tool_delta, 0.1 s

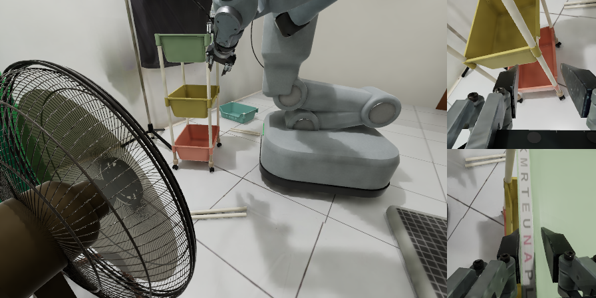R -58 44 1040, -20 87 -45, -98 -17 11, 21. L -24 104 741, -17 58 80, 93 35 -6, 40. Camera 657, 0 50 87, 100 0 0

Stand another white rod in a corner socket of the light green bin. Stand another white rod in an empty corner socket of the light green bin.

R504498487500500500511 L442517525492493513496
